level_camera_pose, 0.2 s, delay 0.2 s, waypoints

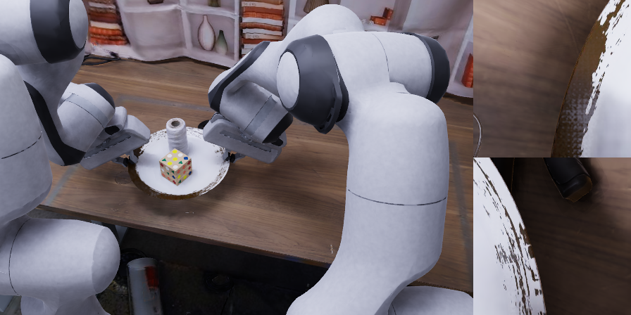R -18 813 783, -50 87 -2, 87 50 5, 5. L -277 815 772, 49 87 3, 87 -49 4, 8. Camera 897, 0 72 69, 100 0 0
R496703446450587498587550505005 L431704443549587503587451504008

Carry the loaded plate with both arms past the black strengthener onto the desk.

R480703447450587499587550502002 L417704448550587500587450501005
